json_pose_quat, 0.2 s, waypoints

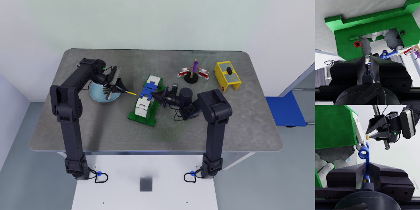R 382 -30 143, 34 94 0, 10 -4 99, 6. L 391 112 153, -11 -80 -59, 91 -32 26, 7. Camera -166 -34 928, 52 -2 -85, -1 -100 2
{"right": {"position": [0.382, -0.030, 0.143], "rotation": [0.087, 0.160, 0.688, 0.702], "gripper": 0.006}, "left": {"position": [0.391, 0.112, 0.153], "rotation": [0.347, 0.759, 0.468, -0.289], "gripper": 0.007}}

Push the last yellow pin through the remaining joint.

{"right": {"position": [0.374, -0.026, 0.140], "rotation": [0.101, 0.134, 0.694, 0.700], "gripper": 0.000}, "left": {"position": [0.392, 0.112, 0.153], "gripper": 0.000}}
